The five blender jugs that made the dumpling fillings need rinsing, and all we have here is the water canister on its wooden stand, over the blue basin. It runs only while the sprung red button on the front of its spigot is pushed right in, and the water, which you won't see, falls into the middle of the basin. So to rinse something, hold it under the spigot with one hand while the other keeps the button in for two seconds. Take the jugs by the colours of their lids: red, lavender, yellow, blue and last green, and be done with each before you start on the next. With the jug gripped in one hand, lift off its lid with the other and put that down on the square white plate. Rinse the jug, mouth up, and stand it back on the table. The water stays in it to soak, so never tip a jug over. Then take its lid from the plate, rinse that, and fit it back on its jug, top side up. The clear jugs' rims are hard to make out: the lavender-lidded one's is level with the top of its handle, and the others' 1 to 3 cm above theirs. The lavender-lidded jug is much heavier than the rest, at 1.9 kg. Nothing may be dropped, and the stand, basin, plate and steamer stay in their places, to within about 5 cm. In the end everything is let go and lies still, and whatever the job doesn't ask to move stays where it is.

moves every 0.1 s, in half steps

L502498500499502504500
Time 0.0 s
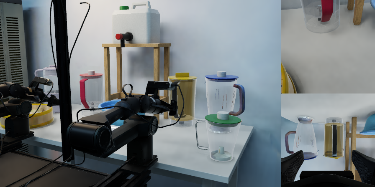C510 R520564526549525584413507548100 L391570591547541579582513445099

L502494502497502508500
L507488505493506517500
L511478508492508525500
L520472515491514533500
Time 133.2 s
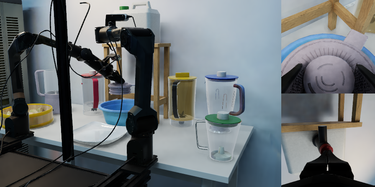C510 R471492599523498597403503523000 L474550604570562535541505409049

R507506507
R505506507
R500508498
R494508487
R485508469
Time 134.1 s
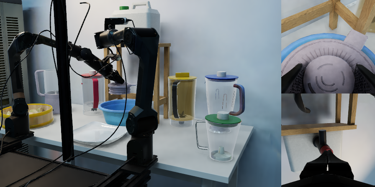C510 R470496592517495598402503517000 L473549605569563536542505409049

R534508461516460515500 L436468532497488508490
R523504471511468510500 L447472526497490506490
R521510471502476512514 L443472526497488508490
R525514470494480511507 L437472529497486508490
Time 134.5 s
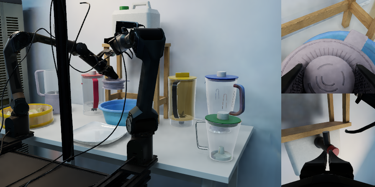C510 R475498589501492600400495501006 L464544610565565540548506412049

R534520465490480515500 L426468531496484510490
R520514473494486511500 L444476524497488508490
R518518473490490515505 L444476524497488506490
R522520473485494516505 L437474527497486506490
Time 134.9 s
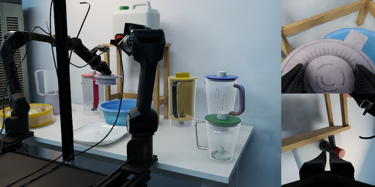C510 R480502585495499600401487495008 L455540615560567544554507416049

R531524468482496522500 L426468533499482508490
R520516475487496516500 L446476524499486506490
R518520476487498518506 L444476524499486506490
R520522477487500520506 L436476530497482506490
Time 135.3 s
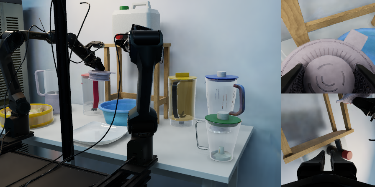C510 R485506582494508600403477496013 L445535621554568550562508422049

R524526473484502522500 L428470535497480506490
R516516478489500517500 L445476526497484504490
R515520480487502518505 L443478527497484504490
R520524479486504522505 L438478533497480504490
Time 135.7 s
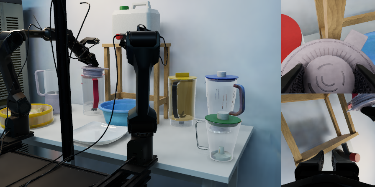C510 R489510580495516599405468500017 L436530627548569555569509428049

R524532477482508525500 L427474539497476504490
R515522480487506518500 L445480528498482502490
R517526480486508514506 L445484530496482501490
R523530479484508510506 L440486537496480501490
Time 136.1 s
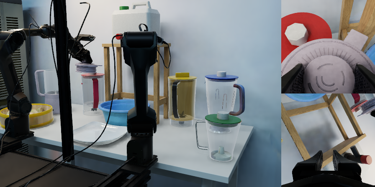C510 R494516578498526596409459509023 L426526633541569560577510437049

R532538477480512511500 L432484544494476501490
R519528481487508508500 L451492531494482501490
R521530481485510508505 L452498533492482501490
R527534482483510503505 L445502540492478501490
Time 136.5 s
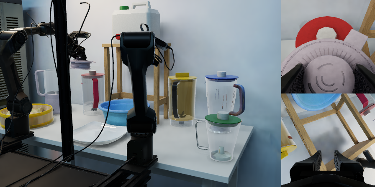C510 R499522576503537593412456520027 L417523640534568565584509447049

R534540479479514503500 L434500548492474501490
R521528485486508502500 L450502535492482501490
R523530485484510499505 L448502534492482501490
R528534488482512497505 L441502539492480501490
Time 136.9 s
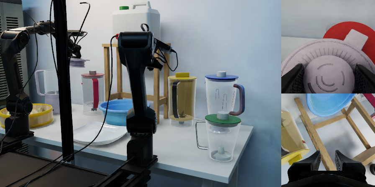C510 R505528573509547588414459530032 L408521647526569567590508457049

R536542488479516495500 L432502548492476501490
R526528492485510496500 L450504533492484501490
R527526494485510494506 L448506532492484501490
R529528494485512494506 L441504537492482501490
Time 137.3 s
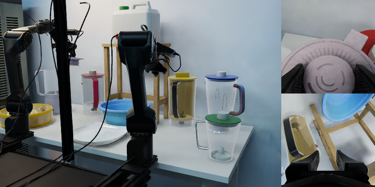C510 R511535571517557581416466542037 L398520654519570569594507467049

R535536493481514491500 L430502544492478499490
R525526494487510494500 L449506530492484499490
R527526496485510492505 L447508528492484499490
R531528497485512490505 L440510533490484500490
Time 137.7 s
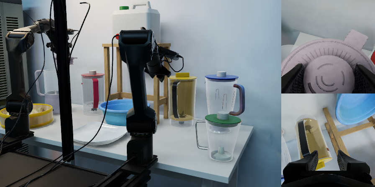C510 R517541570526564572418475551041 L389519660512571570597506477049

R537534496482514487500 L431510538490482500490
R525524498487510490500 L449510526490486498490
R524524500488508488506 L456516519490488498490
R526524502486508486506 L459516518490490498490
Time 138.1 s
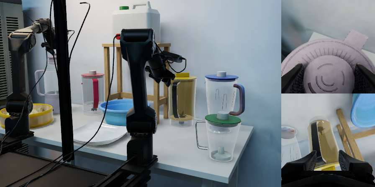C510 R524547569536569563421486560046 L379519666506572569599506485049

R528528504486508486500 L461518518488490498490
R520522503489506490500 L466516513490492498490
R513516506491502491500 L479516507490494498490
R509512507493500491500 L485514504492496499490
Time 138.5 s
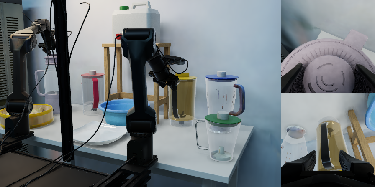C510 R530552568543571556424496564048 L374520669503574567599506490049

R507510507493500491500 L490512500492498499490
R505508507495500493500 L490512500492498499490
R503508507495500493500 L490512500494498499490
R499504506 L492512499494498499490
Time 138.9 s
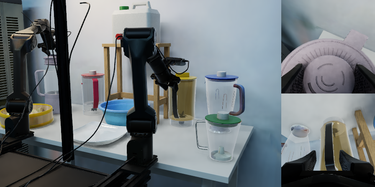C510 R533554568548571552425502566048 L373521670502575567599505491049

R499504508499498496500 L494510497
R501506508497498495500 L497510495
R497504508 L497510495
R493500507 L499510496
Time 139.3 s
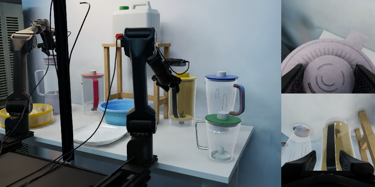C510 R534556569549571550425506566048 L372521670502575566599505491049

R491496505 L499510496
R489496504 L499508496
R489496504 L499506496
R489496506
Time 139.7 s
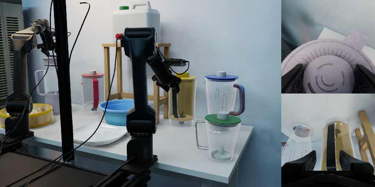C510 R534556569549571550425506566048 L372522669501576565600505492049

R491496505
R493498503
R496498501
hold
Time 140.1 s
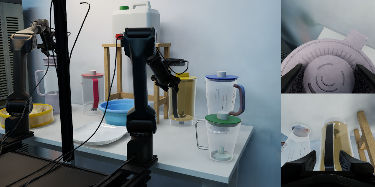C510 R533556569549571550425506565048 L372522669502576565600505492049

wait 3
L500512500
L498522502
L498528502
L499522504
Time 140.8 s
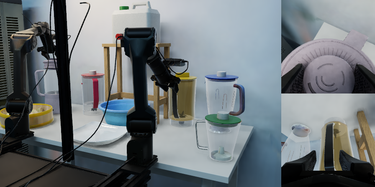C510 R533556569549571550425506565048 L372527669502578562600504492049

L501518508506500501490
L500518510508500501490
L502508514508502501490
L502502514
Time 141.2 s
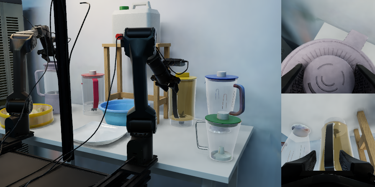C510 R533556569549571550425506565048 L372530670502577564600504493049

L502496514
L501496516
L502496512510500500490
L501498506518500499490
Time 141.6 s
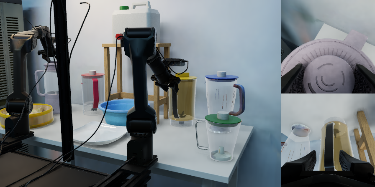C510 R533555569549571551425506565048 L372531671502576565600504492049

L500500502524500500490
L500498498528502500490
L501492496530502501490
L501490496530502501490
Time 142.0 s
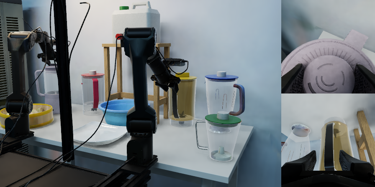C510 R533555569549571551425505565048 L372534670503568573600504492049

L500494498522500499490
L500498500514500500490
L498498502510500502490
L500500500508500501490
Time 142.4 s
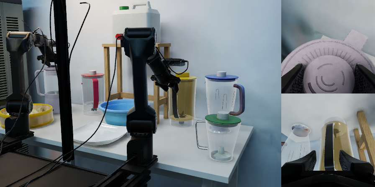C510 R533555569549571551425505565048 L372535670503564576600504493049

L500502500506500501490
L500506498
L500504498
hold
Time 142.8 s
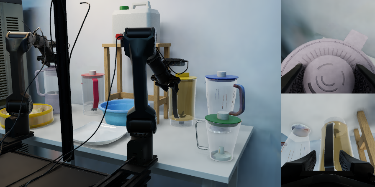C510 R533555569549571551425505565048 L372535670503563578600504493049

hold
hold
L500504498502502502526
L500504500500502502526
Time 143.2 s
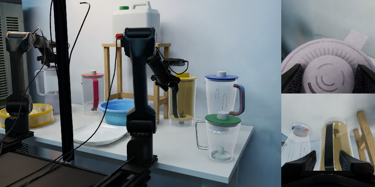C510 R533555569549571551425506565048 L372535670503562578600504493052

L500504500500500500521
hold
L501494496
L499484492
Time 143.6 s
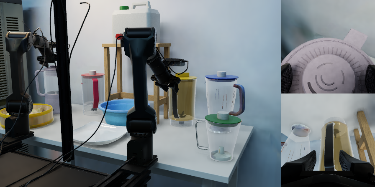C510 R533555569549571551425506565048 L372535670503562578600505492073

R503506505 L501464484
R507510509 L499446478
R516522517 L497432465
R521534523500498500500 L495426453
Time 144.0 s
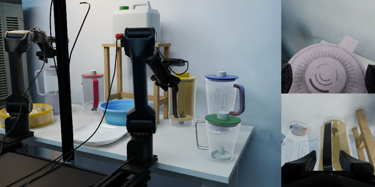C510 R533556571549570552424505565048 L372527666504561579600504492073

R519532519 L494448463
R521534520 L495456465
R525538522 L496460463
R525536520498502500482 L495464465
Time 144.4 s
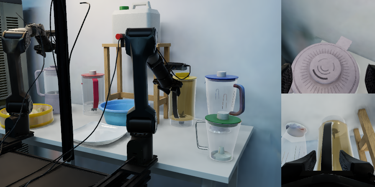C510 R536561574548570553423505564044 L372519660504561579600504492073

R522530518498502500482 L494466471
R521518507498500500491 L495480483
R522512499498498500500 L495492491
R534508491498496500500 L497496495
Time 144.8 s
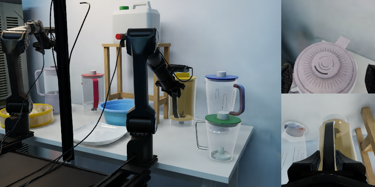C510 R539562576548569554423505563031 L372516658504561579600504492073

R541510486496494499500 L496498497
R547510483496498501500 L496498497
R547508483 L496498497
R545508485496504501500 L496498497
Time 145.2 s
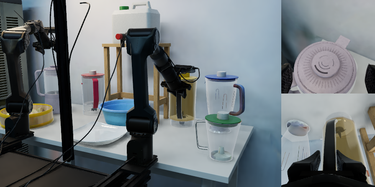C510 R545563574547570554421505562031 L372516657503562578600504492073

R532506491
R529506494498504500500
R529506496498506500500
R529506498498506500500
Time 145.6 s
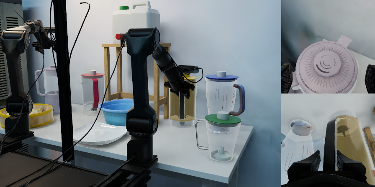C510 R548563573548570553422505563031 L371516657503562578600505493073

R529506498498506502500
R527504498
R527504498498506500500
R524504500500506500500
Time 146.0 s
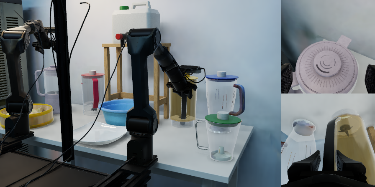C510 R551563572549570552423506564031 L371516657503562578600505493073

R520504501
R518502501
R514502502
R512502502
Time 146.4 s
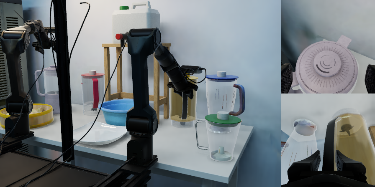C510 R552564572549570552424506565031 L371516657503562578600505493073

R512502502
R512502502
R510502502
R506502501
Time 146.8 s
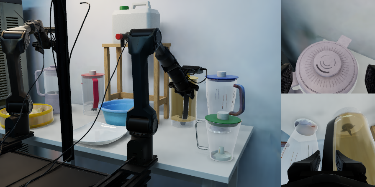C510 R553564572550570551425506565031 L371516657503562578600505493073

hold
hold
hold
hold
R498500500500500502513
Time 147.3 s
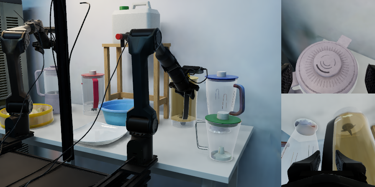C510 R554564572550570551425505566034 L371516657503562578600505493073

R498500500500500502513
R498500500498500500507
hold
hold
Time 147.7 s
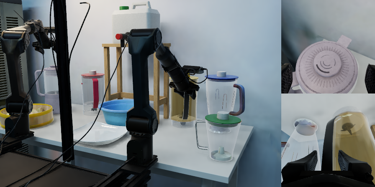C510 R554564572550570551425505566043 L371516657503562578600505493073

hold
R498502500500502500500
R498502498500506500500
R499502496502514502500
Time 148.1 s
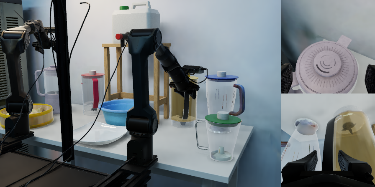C510 R554564572551570550426505568043 L371516657503562578600505493073

R495502493504520503500
R495502493505530505500
R495502491507538505500
R496502489508542503500
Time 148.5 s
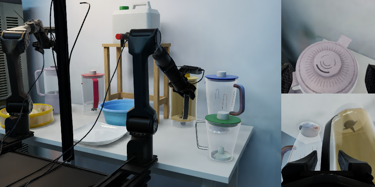C510 R553564572557569544438501579043 L371516657503562578600505493073

R498500488510544504500
R498500488510544504500
R498500488510544504500
R498500488508540503500
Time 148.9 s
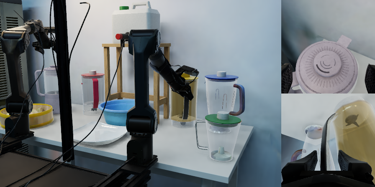C510 R553563571565568533459495591043 L371516657503562578600505493073

R498500488506536503500
R500500490504526501500
R499500492502520500500
R501500494500512500460
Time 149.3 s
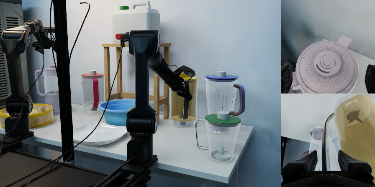C510 R553563570568568526472492596036 L371516657503562578600505493073

R501500494498506500460
R501500494498502500471
R498498502502500500488
R498498502504500501488
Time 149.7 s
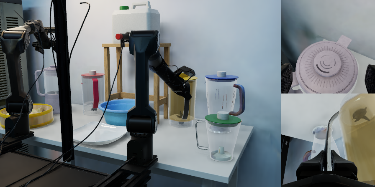C510 R553564569569568523474495596013 L371516657503562578600505493073

R498498502504500501488
hold
hold
hold
hold
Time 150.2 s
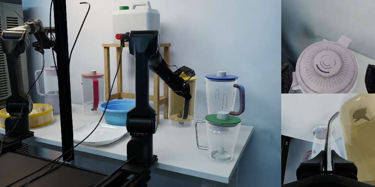C510 R553564569569568522474495596013 L371516657503562578600505493073

hold
hold
R497486504
R499476504504498501490
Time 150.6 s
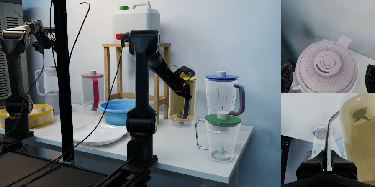C510 R553564569569568523474494596013 L371516657503562578600505493073

R499456504508498501490
R499438504512500502490
R501432506512500500490
R505430507514502498490
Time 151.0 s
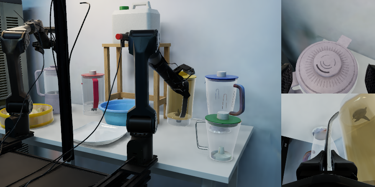C510 R551561569567570524473493596013 L371516657503562578600505493073

R507440505513502496490
R508452503511502496490
R510460504509502495490
R509462506509502497490
